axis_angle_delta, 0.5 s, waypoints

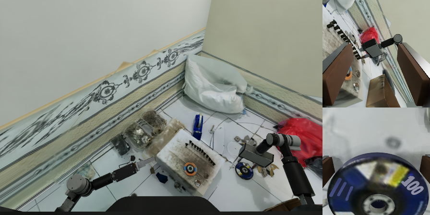R 497 -505 19, 0 0 -100, -49 -87 0, 74. L 429 51 248, 43 -90 -1, -38 -19 90, 38. Base. Camera 134 -1 941, 67 1 -75, 0 -100 -1

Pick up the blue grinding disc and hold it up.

right position: -2.0 0.0 0.0; rotation: -0.01 0.02 -1.00 12.9; gripper: 7.4
left position: 0.0 0.0 0.0; gripper: 3.9
base: 0.0 0.0 0.0
